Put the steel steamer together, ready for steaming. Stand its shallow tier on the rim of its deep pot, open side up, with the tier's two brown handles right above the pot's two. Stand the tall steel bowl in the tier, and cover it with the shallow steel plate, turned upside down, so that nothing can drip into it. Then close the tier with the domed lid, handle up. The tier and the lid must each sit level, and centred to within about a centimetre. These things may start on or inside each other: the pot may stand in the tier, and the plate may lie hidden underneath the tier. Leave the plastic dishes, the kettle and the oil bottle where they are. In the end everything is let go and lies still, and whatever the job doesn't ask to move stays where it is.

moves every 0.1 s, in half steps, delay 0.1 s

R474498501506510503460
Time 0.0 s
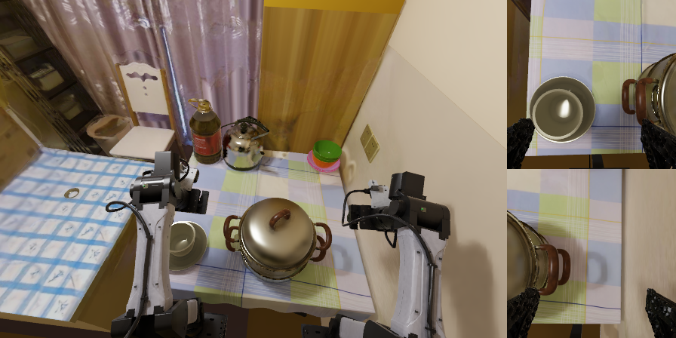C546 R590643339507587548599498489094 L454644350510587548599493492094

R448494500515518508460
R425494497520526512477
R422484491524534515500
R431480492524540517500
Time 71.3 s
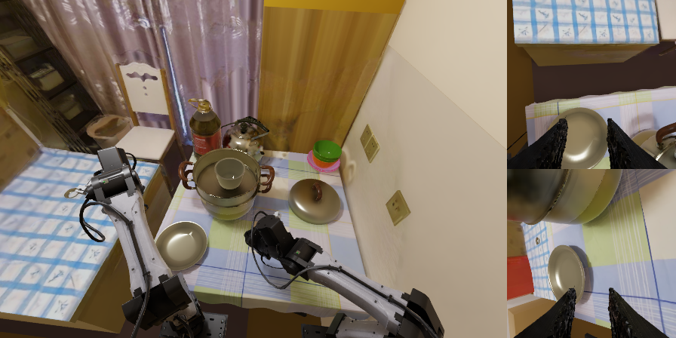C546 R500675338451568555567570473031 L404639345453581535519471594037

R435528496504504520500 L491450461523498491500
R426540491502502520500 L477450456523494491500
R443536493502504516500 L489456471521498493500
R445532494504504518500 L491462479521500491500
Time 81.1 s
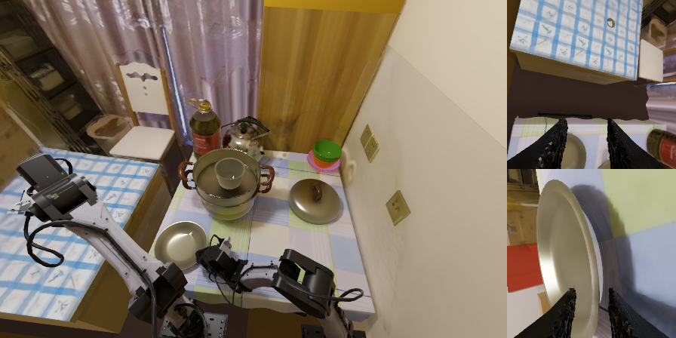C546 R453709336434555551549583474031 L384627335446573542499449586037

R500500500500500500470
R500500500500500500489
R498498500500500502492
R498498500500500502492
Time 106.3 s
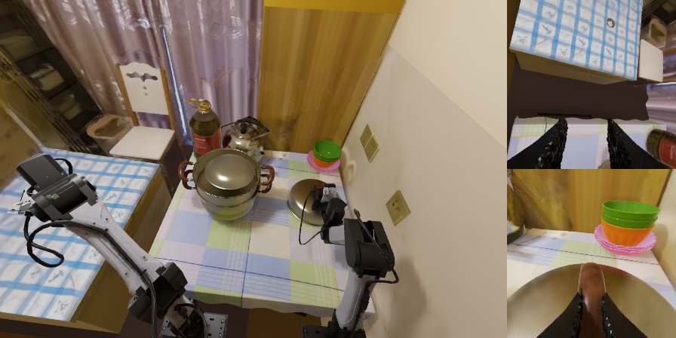C546 R582688405501515599600500499014 L384627335446573542499449586037

R497330506538500496490
R498346504534500496490
R498348504536500496490
R499352506540500495490
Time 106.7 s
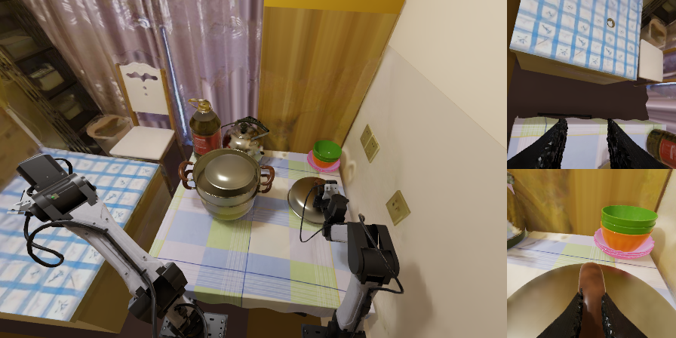C546 R582683405501516599600500499014 L384627335446573542499449586037

R488318503539498493490
R488324503537498494490
R488324503541498493490
R493338505543498493490
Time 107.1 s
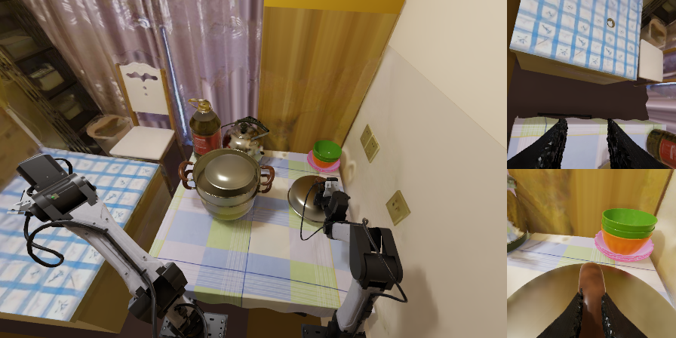C546 R581679405501516599600500499014 L384627335446573542499449586037

R486320498539496491490
R486330498535498492490
R488330497539498491490
R490338499543498493490
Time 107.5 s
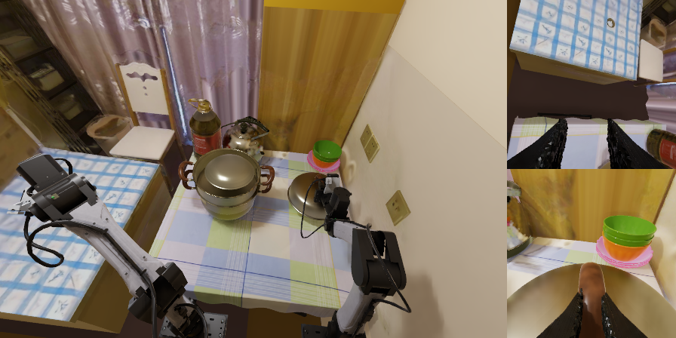C546 R580674405500517599600499500014 L384627335446573542499449586037

R483316496539496493490
R485326496537498494490
R485326496539498493490
R489336495543498493490
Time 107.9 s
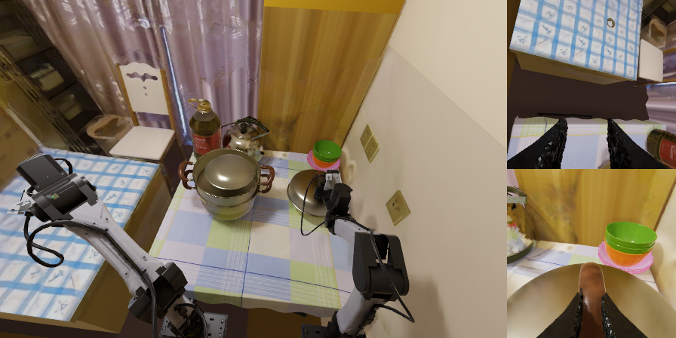C546 R579668405499517599600499501014 L384627335446573542499449586037

R485314492539498493490
R487326491537498494490
R489326489539498493490
R493336489543498493490
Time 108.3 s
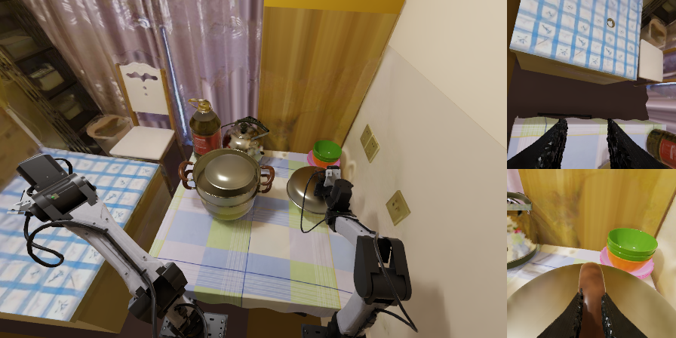C546 R577663405498517599600498502014 L384627335446573542499449586037

R495356491540500495490
R484324488537498494490
R484322488537498494490
R486320488542498495490
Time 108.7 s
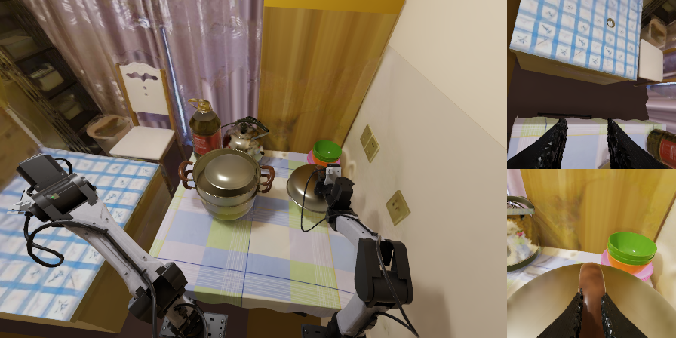C546 R576660405497517598600498503014 L384627335446573542499449586037

R492332485544500495490
R498354486540500495490
R488322483538498496490
R488322483540498495490
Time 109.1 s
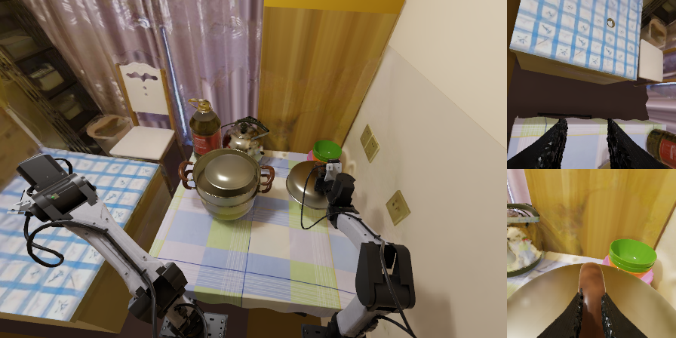C546 R575656405497517599600498504014 L384627335446573542499449586037

R488320483542498495490
R492332481544500495490
R494352483542500495490
R483334496536498494490
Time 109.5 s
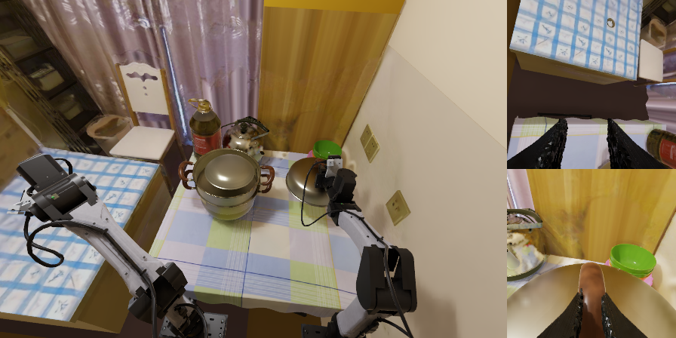C546 R574650405496516599600497505014 L384627335446573542499449586037

R485334496536498494490
R487336493538498496490
R482334498536498494490
R485356494530498494490
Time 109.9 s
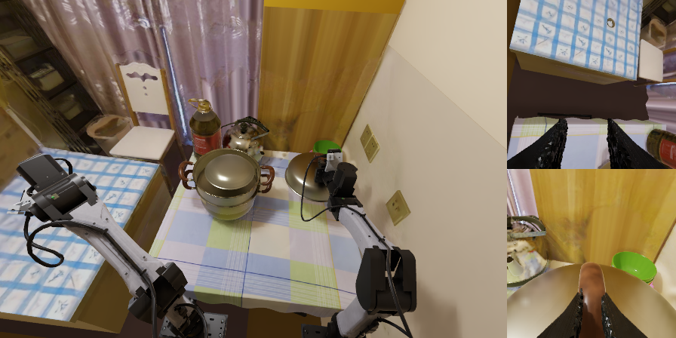C546 R572644407495515599600497506014 L384627335446573542499449586037

R469320492532496494490
R477336489534498496490
R466320484532496496490
R478348483530498496490
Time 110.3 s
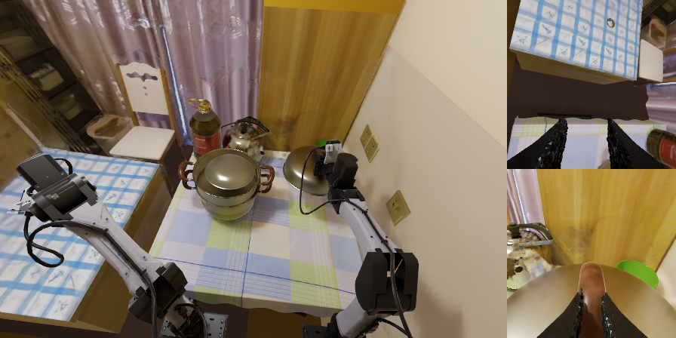C546 R568634408493515599600496508014 L384627335446573542499449586037

R462332472530498494490
R473354473530498496490
R458338467528498497490
R472352469530498496490
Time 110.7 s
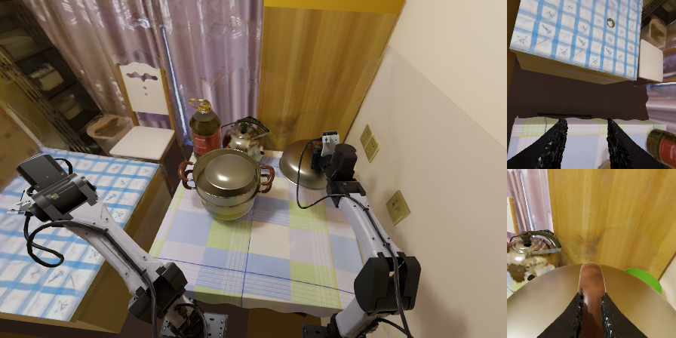C546 R563626407490515598599495511014 L384627335446573542499449586037

R450344468529496503490
R430346470527492511490
R442364473525494511490
R437380477526494513490
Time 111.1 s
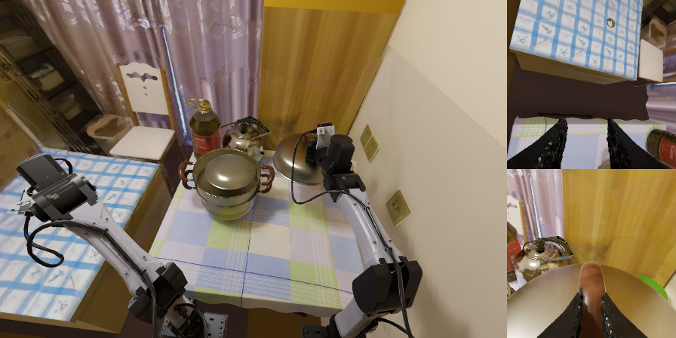C546 R553615405486514598599495515014 L384627335446573542499449586037

R440402483524496513490
R438410487520496514490
R428410488522494514490
R421406483524494515490
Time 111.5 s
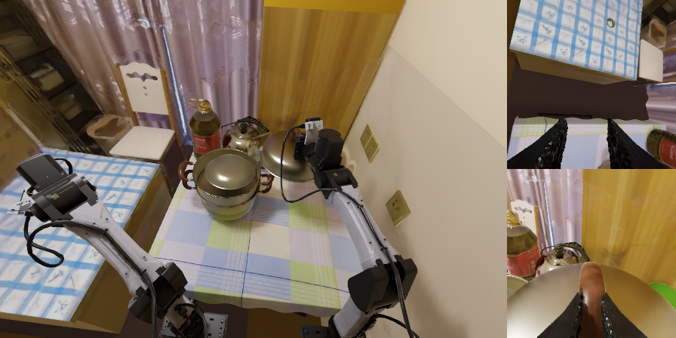C546 R541611404480515597598497520014 L384627335446573542499449586037

R425406483526494517490
R425404483528494519490
R428404486529496521490
R430402488531496523490
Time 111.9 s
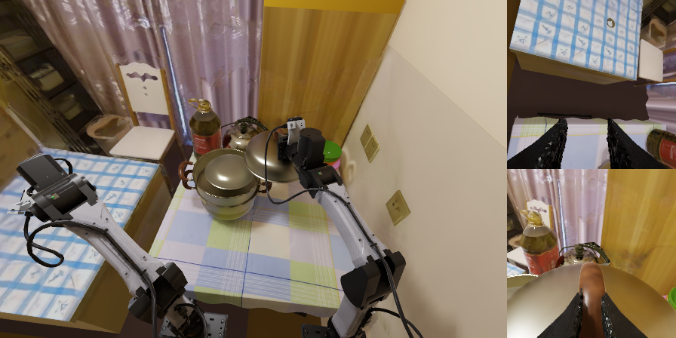C546 R526612403473516595596500527014 L384627335446573542499449586037

R428398486533494526490
R428392484536494528490
R430382486538494530490
R428374488542496531490
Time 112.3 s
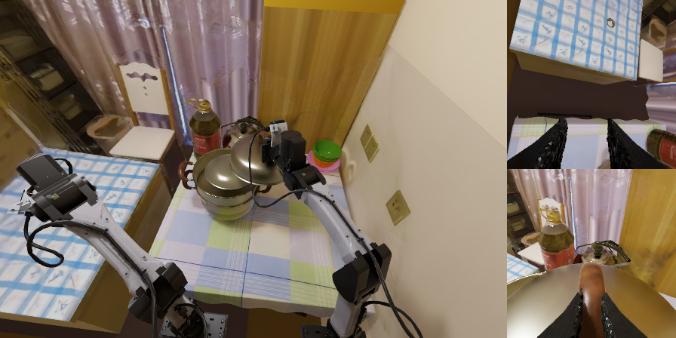C546 R512615403468518593595503532014 L384627335446573542499449586037

R428372486544500533490
R438374487544502531490
R440386487542500529490
R440394487540500530490
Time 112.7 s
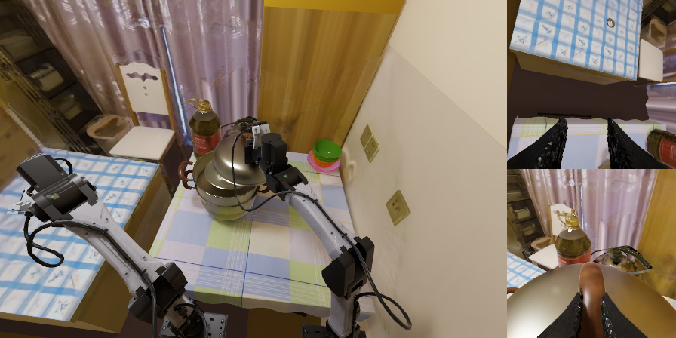C546 R498616402463513592593505536014 L384627335446573542499449586037

R442400489538498530490
R446416490536498528490
R453430492532498528490
R459442495529498527490
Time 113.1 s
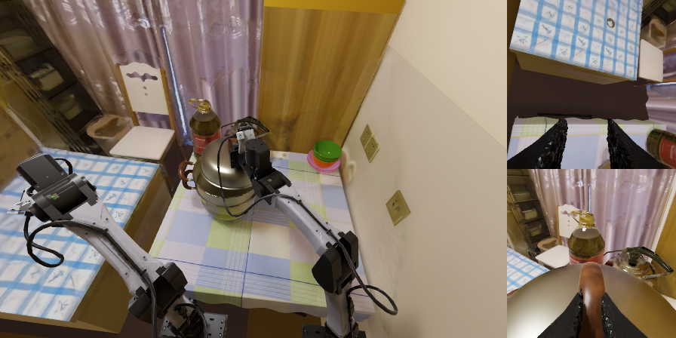C546 R486621402460512591592504540014 L384627335446573542499449586037

R479432496529500527490
R490448499527502525490
R498460502527504523490
R500460502527504523490
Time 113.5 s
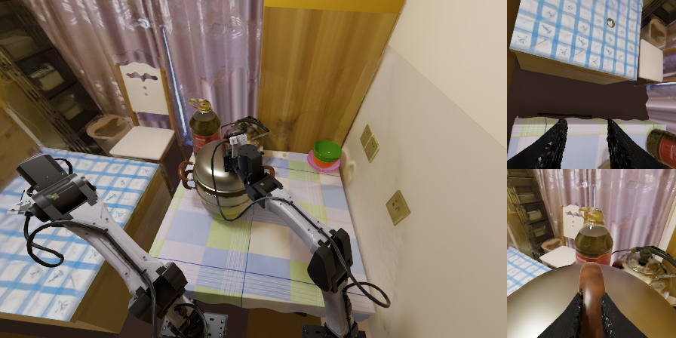C546 R481626402458510590591505541014 L384627335446573542499449586037

R502452500527502523490
R502440498527502525490
R502432496527502525490
R502438496525502521490
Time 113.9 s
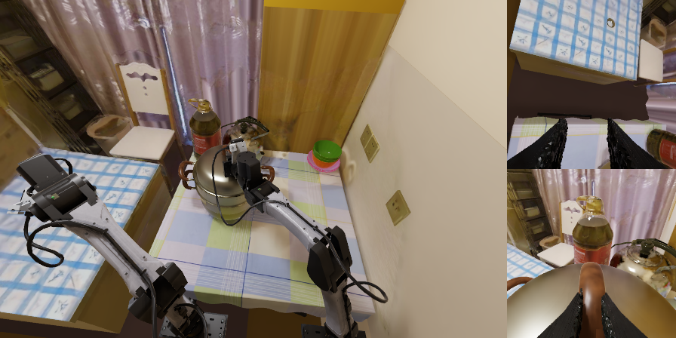C546 R480633403459511591591505541014 L384627335446573542499449586037

R500446498520502520490
R500454498516500516490
R498462498514500514490
R498468498514500512490
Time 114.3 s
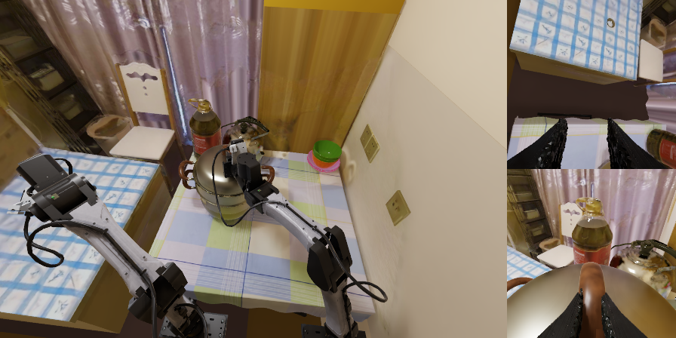C546 R480633403459510591591505540014 L384627335446573542499449586037

R496472500512500513490
R500478498509500509490
R502482496507500505490
R505488495504502502490
R505490495
R505488495
R505490495
R505490495
R505490495
R505488495
R505488495
R505488495
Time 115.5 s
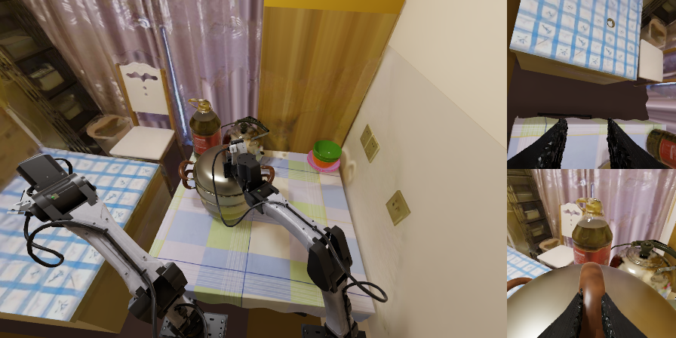C546 R480633403459509591591505540014 L384627335446573542499449586037

R506490497
R506488497
R506488497
R506488497
R506490497
R506488497
R506488497
R504488498
R506490497
R504464500507502505490
R504438500511502509490
R502428502511502509490
R500420504511502509490
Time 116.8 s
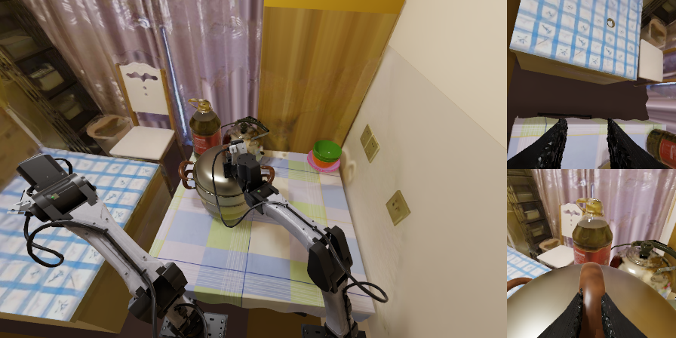C546 R480633403459509591591505541014 L384627335446573542499449586037

R499416506513502510490
R499412508516502512490
R499408506518502514490
R499406506520502516490
